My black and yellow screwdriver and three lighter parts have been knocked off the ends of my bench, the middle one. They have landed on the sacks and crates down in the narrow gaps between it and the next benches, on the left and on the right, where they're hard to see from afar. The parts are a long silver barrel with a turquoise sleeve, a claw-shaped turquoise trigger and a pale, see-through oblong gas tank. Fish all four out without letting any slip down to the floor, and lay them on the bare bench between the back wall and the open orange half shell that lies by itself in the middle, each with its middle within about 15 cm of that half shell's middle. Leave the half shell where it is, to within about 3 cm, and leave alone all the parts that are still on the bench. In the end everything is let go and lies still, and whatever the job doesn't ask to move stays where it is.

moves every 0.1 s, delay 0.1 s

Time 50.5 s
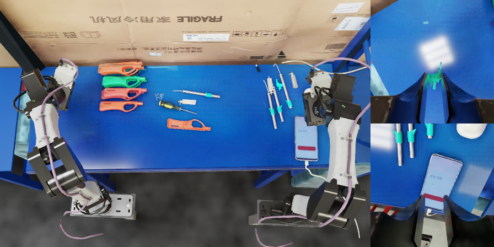C574 R599801344491592539598500522027 L400817366513580559591515461020

L555489489500517497490
L555490489500517497490
L554491488500517497490
L554491487499517497490
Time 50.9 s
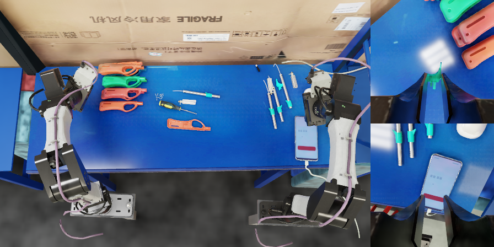C574 R599801344491592539598500522027 L415816366522579557583515447020

L554491487499517497490
L552491486499517497490
L552492485499517497490
L551492485499517497490
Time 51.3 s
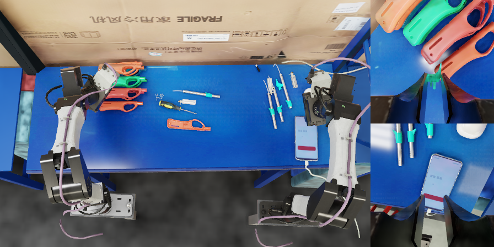C574 R599801344491592539598500522027 L431816366531579552573515433020

L550492485499516497490
L550492485499516497490
L550492485499516497490
L548492486499516497490
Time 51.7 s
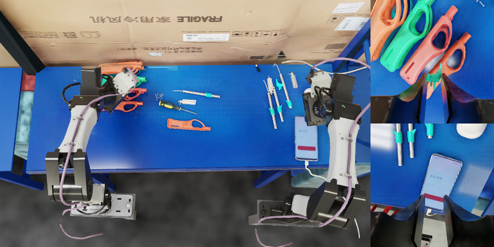C574 R599801344491592539598500522027 L446816364540579546561515422020

L548491487499516497490
L547491490499516497490
L547491492499516497490
L547491495499516497490
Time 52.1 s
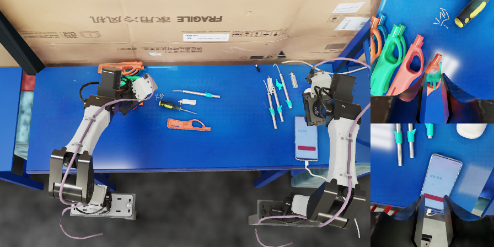C574 R599801344491592539598500522027 L460816362547579539547515413020

L548490495499516497490
L547489495499516497490
L547489494499516497490
L547490493499517497490
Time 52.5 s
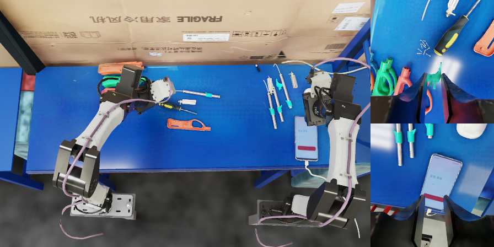C574 R599801344491592539598500522027 L475815361553579532534515407020

L546491492498517498490
L546493492498517498490
L546494491498516498490
L543496489497515498490
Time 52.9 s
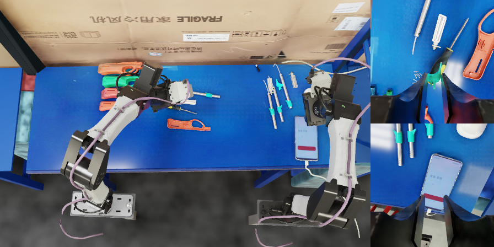C574 R599801344491592539598500522027 L490815362558578524519516403020

L544498489497515498490
L544499490497515499490
L543500489497514499490
L542502489497514499490
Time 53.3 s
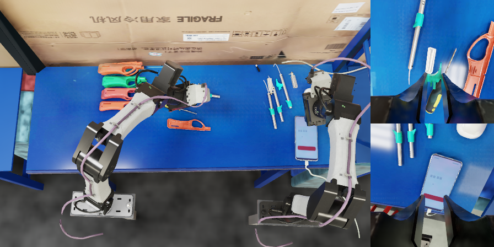C574 R599801344491592539598500522027 L504817361561578516506516401020

L542504488496513499490
L538504489496512499490
L529512489496510499490
L520520489497508499490
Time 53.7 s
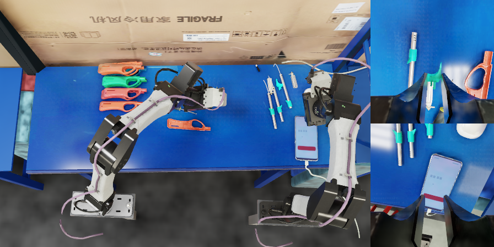C574 R599801344491592539598500522027 L518821360562578509495516401020

L511521491497505499490
L508517493498504498490
L505509492498504498490
L503503491498503498490
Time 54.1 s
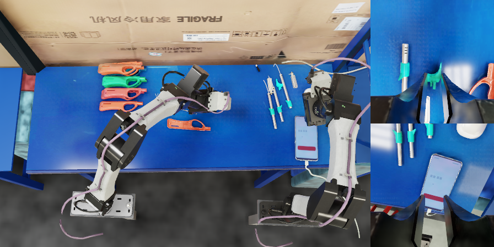C574 R599801344491592539598500522027 L521828360562578507492515401020

L502501490498503499516
L501501488497503499516
L500497488496503500514
L499495486495503500500
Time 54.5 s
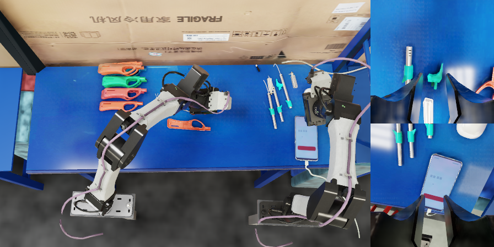C574 R599801344491592539598500522027 L522828361563577508492517402034

L499483486495503500500
L499471485495503501500
L493460484495503500500
L489449484497503499500
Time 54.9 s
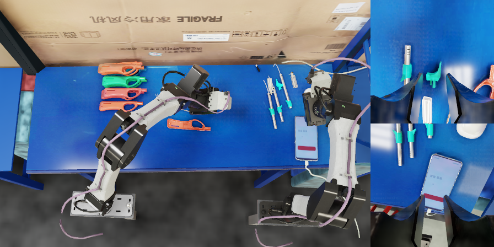C574 R599801344491592539598500522027 L521827360562578507492515401035

L476449480498503499500
L467449478499502498500
L462455479
L455469476496498500500
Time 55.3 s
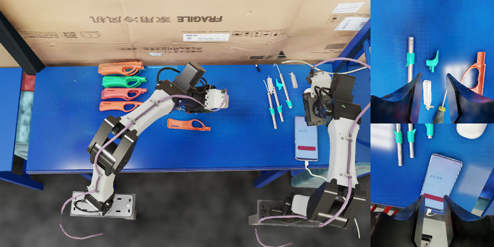C574 R599801344491592539598500522027 L516817359562578508492516402035

L453480473494496502500
L454485472493494502500
L453484473493493502500
L453482475494491502500
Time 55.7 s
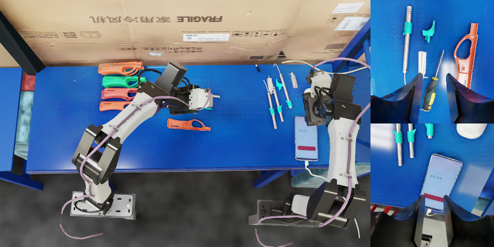C574 R599801344491592539598500522027 L503813356560579510498514401035

L454483476495491502500
L453485475495490503500
L451486474494489503500
L452488475494488504500
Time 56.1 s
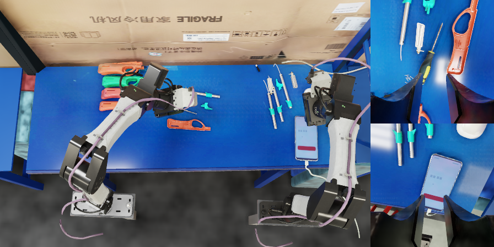C574 R599801344491592539598500522027 L490810354558580515508512401035

L451488475494488504500
L451489473493487504500
L452490473493488504500
L451490472493488504500
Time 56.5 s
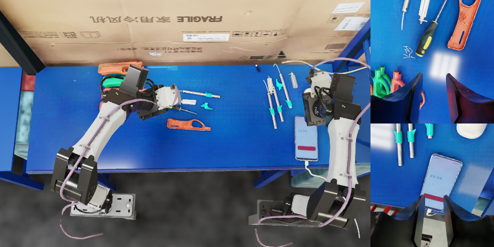C574 R599801344491592539598500522027 L478808353555581520519511402035

L453491471493489504500
L456492470493490504500
L469494472494493504500
L474495473494495503500
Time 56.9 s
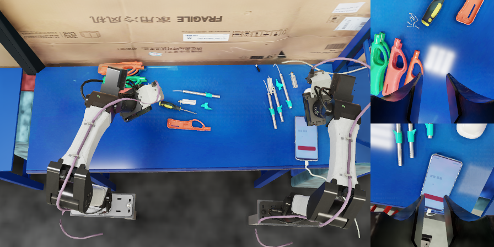C574 R599801344491592539598500522027 L462805351548584526534509406035

L477495474494496503500
L476495475495496503500
L479494476495497502500
L483494476496498502500
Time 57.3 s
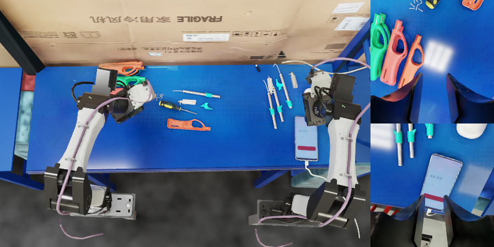C574 R599801344491592539598500522027 L456805349545585527539508408035

L485495476496498502500
L487495477496498501500
L488495477496498501500
L488495478496498501500
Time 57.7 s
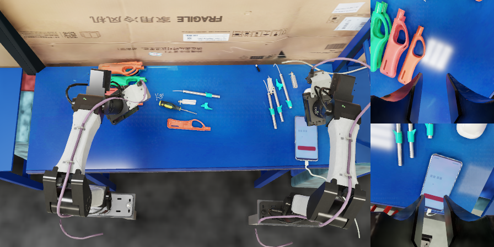C574 R599801344491592539598500522027 L452805349543586528542508410035

L490495477496499501500
L493495478496500501500
L495496479496500501500
L496496479496500501500
